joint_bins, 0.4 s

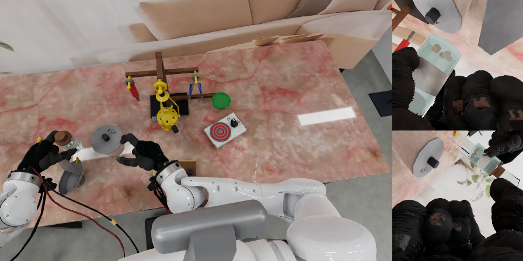R joints -66 -65 10 -109 0 27 -43, 349 155 228, 15 99 2, -98 14 10, 44, tips 3 -118 202, 3 -176 201, 8 -122 130, 21 -121 123, 31 -118 111. L joints 99 5 -51 -112 -21 -5 38, 414 341 192, 39 -81 -43, 87 49 -12, 45, tips -16 112 192, -14 174 194, -1 122 125, 9 123 120, 18 125 100. Camera 78 -32 914, 40 -7 -91, -17 -99 0

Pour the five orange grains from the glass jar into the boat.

142 100 118 152 113 143 148 125 128 128 128 128 128 128 128 128 128 128 128 128 128 128 128 139 124 144 120 149 126 149 0 128 128 128 128 128 128 128 128 128 128 128 128 128 128 128
